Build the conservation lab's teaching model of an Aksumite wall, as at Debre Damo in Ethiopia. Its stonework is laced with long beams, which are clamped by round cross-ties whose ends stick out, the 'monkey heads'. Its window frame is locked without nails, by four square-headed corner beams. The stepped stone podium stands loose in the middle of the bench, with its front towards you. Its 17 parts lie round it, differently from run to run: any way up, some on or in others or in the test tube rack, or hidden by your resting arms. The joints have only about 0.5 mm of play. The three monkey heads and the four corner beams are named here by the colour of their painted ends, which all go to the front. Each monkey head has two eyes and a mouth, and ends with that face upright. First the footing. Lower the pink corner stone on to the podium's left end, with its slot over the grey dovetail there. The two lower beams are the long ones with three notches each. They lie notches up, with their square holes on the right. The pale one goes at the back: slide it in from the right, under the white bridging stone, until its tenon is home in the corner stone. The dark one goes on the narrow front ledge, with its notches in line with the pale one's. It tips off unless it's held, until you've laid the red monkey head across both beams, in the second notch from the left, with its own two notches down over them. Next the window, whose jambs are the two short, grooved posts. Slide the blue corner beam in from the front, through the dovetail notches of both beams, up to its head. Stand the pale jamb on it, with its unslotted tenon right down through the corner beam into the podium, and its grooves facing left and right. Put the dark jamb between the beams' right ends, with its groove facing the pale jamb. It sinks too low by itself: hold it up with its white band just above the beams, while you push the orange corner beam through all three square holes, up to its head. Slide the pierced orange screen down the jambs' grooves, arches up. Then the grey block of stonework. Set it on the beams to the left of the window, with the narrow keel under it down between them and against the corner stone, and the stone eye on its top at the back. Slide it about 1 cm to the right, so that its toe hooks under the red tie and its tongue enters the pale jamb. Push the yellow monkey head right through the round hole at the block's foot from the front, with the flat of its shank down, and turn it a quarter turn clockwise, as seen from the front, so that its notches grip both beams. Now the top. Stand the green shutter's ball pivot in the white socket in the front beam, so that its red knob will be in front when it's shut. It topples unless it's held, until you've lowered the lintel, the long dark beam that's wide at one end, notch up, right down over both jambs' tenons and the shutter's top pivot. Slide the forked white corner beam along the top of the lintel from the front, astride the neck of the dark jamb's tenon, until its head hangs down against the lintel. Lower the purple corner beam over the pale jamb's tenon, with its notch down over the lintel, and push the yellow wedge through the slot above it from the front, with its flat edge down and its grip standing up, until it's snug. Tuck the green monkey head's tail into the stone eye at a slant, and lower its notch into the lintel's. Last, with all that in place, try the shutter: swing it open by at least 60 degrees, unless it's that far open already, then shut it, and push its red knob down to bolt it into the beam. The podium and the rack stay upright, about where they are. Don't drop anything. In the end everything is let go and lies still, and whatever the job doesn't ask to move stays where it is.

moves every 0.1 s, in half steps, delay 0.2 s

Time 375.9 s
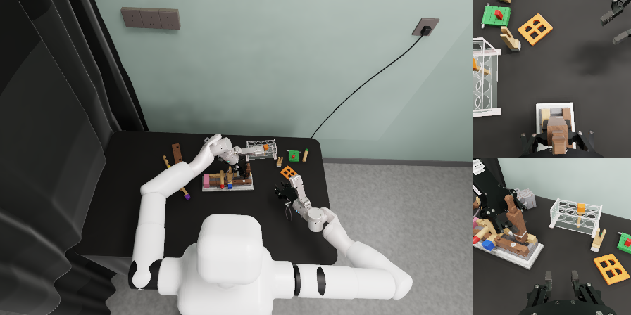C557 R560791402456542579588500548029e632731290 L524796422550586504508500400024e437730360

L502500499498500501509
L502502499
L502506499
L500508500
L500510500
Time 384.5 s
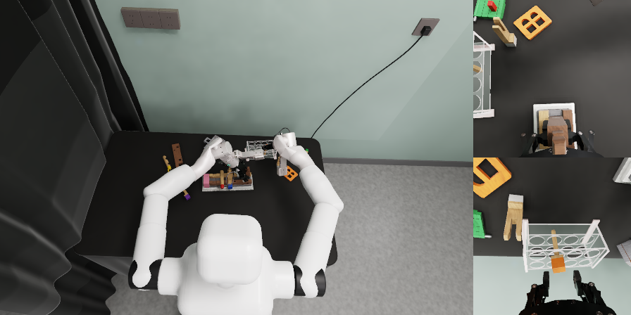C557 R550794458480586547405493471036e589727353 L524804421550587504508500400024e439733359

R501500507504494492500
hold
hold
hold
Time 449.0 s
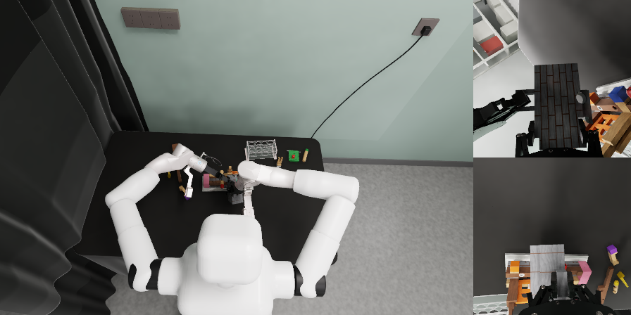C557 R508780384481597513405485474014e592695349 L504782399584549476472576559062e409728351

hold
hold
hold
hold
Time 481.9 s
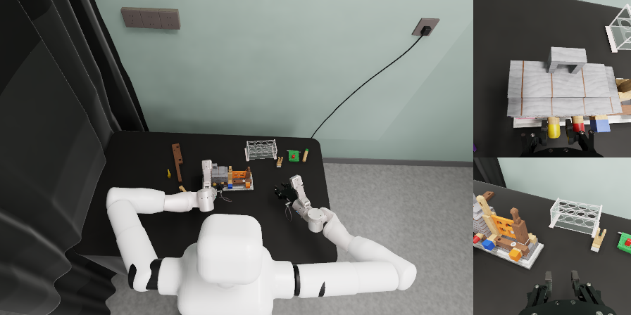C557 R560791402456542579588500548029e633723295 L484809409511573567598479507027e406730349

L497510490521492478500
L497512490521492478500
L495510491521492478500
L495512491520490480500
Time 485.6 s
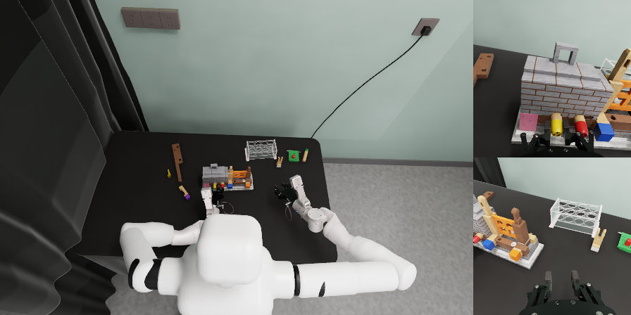C557 R560791402456542579588500548029e633723295 L483810408498526597598483507018e412765331

L500502500496500534500
L500502500497500535500e517542454
L499502498498498532500
L499504498496498534500
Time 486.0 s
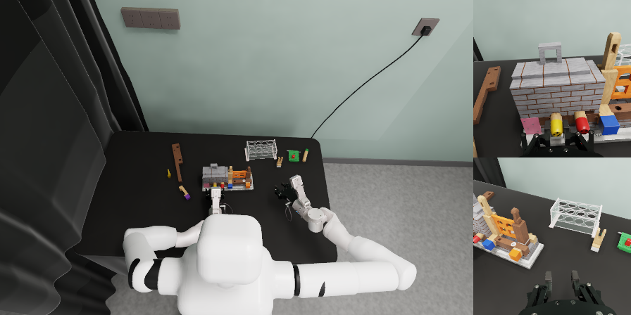C557 R560791402456542579588500548029e633723295 L483810408490526596599511507018e415771326

L500502500497500535500
L499502498496500534500
L499502498496500534500e526526469
L500502500497498535500e529524472
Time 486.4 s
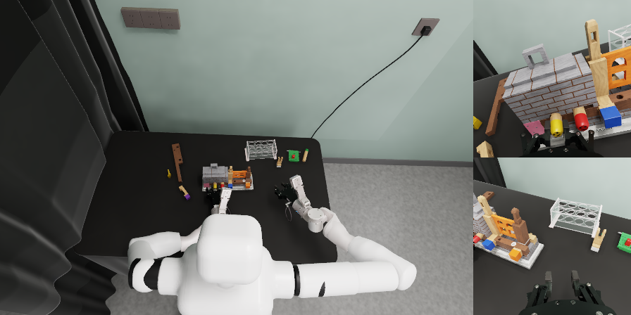C557 R560791402456542579588500548029e633723295 L483810408484525596593536506018e420777320

L500504500497498535500
L500502500497500535500
L500502500497500535500
L500502500497500535500
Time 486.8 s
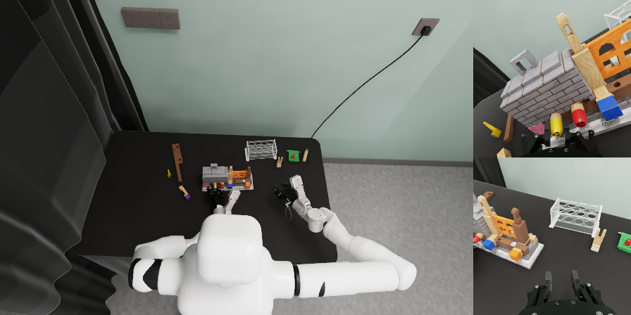C557 R560791402456542579588500548029e633723295 L483810408477521595581559506018e425780316

L500502500498500520500
Le507506489
Le503504490
hold
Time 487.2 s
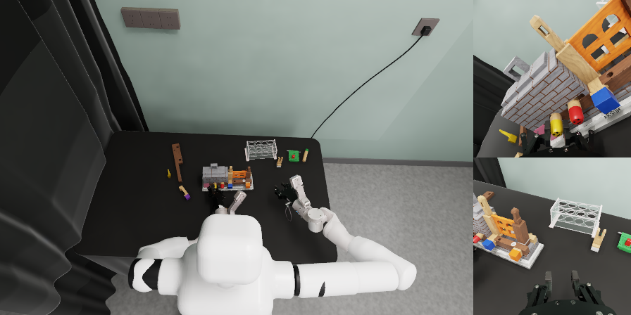C557 R560791402456542579588500548029e633723295 L483810408474518595571570506018e428781315

hold
hold
L500500500498500501514
L500500500498500501510
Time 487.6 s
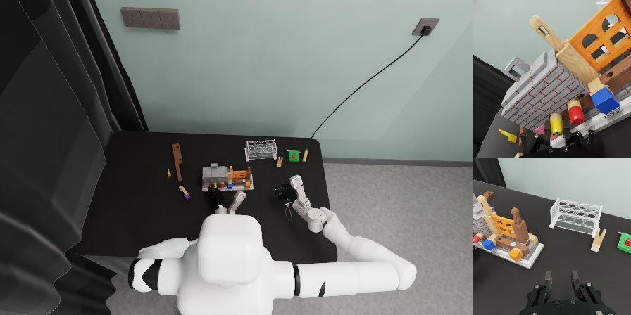C557 R560791402456542579588500548029e633723295 L483810408474518595571570506018e428782314

L500498500500500500507
hold
hold
hold
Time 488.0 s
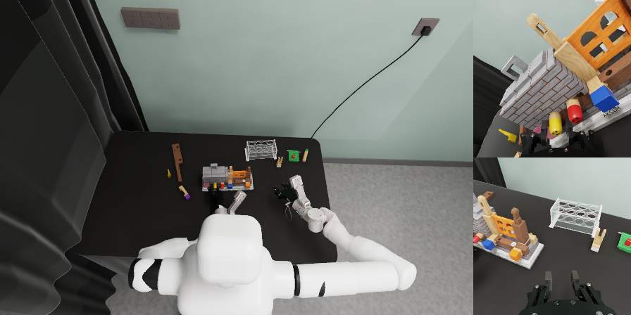C557 R560791402456542579588500548029e633723295 L483810408474519595571571505028e428782314

L504496489
L507496479
L507496477
L504498486e512514463
L503498490e513516459
L500506484
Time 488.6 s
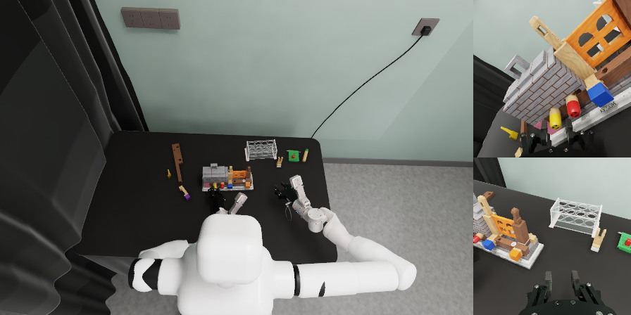C557 R560791402456542579588500548029e633723295 L484809405475518595570571505028e429783311

L504502482
L506496485
L506496485e514510463
L505498491e514510466
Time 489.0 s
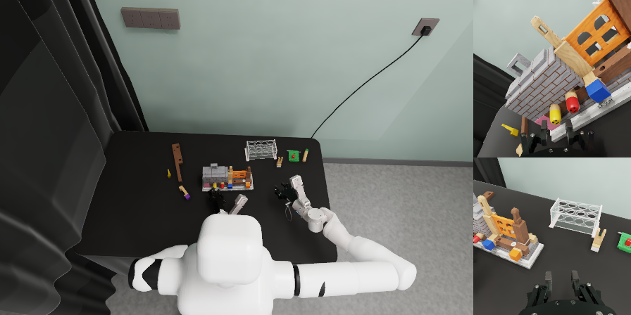C557 R560791402456542579588500548029e633723295 L484809402474519595571571505028e430785305

L498508491
hold
hold
hold
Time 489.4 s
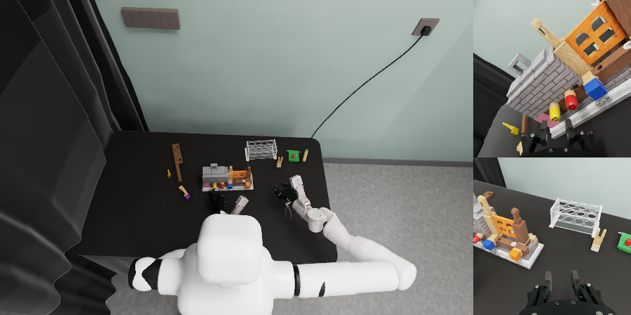C557 R560791402456542579588500548029e633723295 L485809401474519595571571505028e431786301

hold
L476490483498498497526
L456480466495496491526
L443478456494494489517
L461486470495496494500e485502438
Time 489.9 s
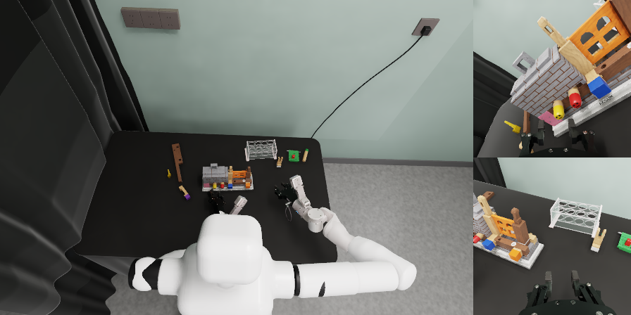C557 R560791402456542579588500548029e633723295 L482807399474520594572569505043e430786299

L459486471495496494500e491500431
L446486464490492487500
L437476463492490486500
L460484475495494491500e490492449
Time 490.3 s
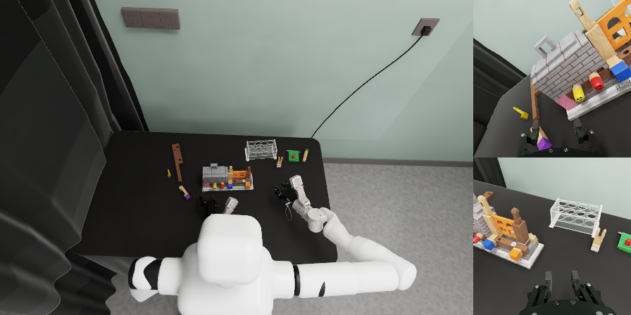C557 R560791402456542579588500548029e633723295 L472803391472527592576564505053e425785287

L467492503494492482500e512500460
L460498524491486469500
L452488546497484467500
L452488556500486467500
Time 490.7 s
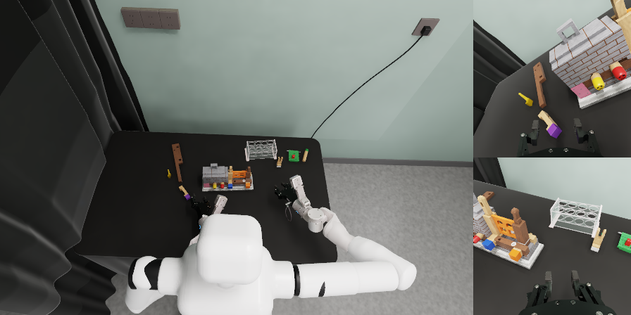C557 R560791402456542579588500548029e633723295 L463800391470536589584553507053e423784280

L462488548501490476500
L460486549504490479500
L459492555504490476500
L451490561507490477500
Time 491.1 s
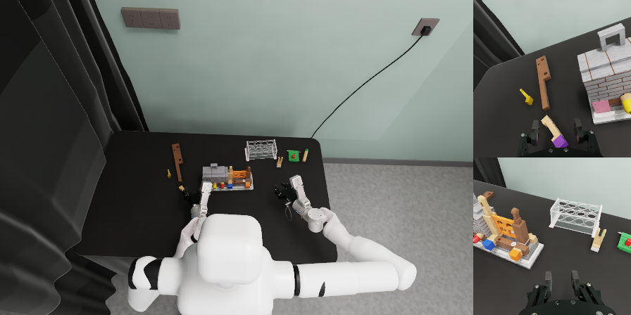C557 R560791402456542579588500548029e633723295 L456800399471541586592538512053e425785282

L458496563509490475500
L462504568509490475500
L468508569507492477500
L478504543504494486500
